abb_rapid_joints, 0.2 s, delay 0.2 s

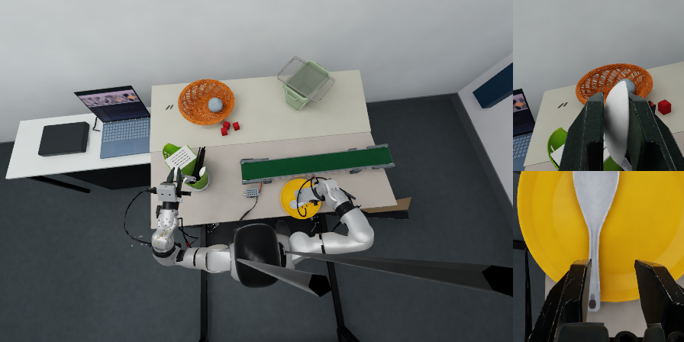R joints -85 -108 93 -23 26 6 63, 194 -240 84, 2 13 -99, 100 9 3, 29. L joints -20 75 53 -31 -90 67 13, 294 247 327, 99 -14 -2, -14 -97 -18, 12. Camera 53 -4 987, 30 -2 -95, -12 -99 -1
T_ROB_R: MoveAbsJ [-85.2,-108.2,92.7,-22.6,25.5,6.5,62.9], vmax, fine, tool0;
T_ROB_R: g_MoveTo 29.5;
T_ROB_L: MoveAbsJ [-19.6,74.6,53.3,-30.9,-90.0,67.4,13.0], vmax, fine, tool0;
T_ROB_L: g_MoveTo 12.4;

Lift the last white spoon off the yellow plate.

T_ROB_R: MoveAbsJ [-83.0,-108.7,94.4,-21.8,22.9,6.5,62.7], vmax, fine, tool0;
T_ROB_R: g_MoveTo 29.8;
T_ROB_L: MoveAbsJ [-19.0,74.8,54.2,-30.9,-89.5,68.2,12.5], vmax, fine, tool0;
T_ROB_L: g_MoveTo 0.0;
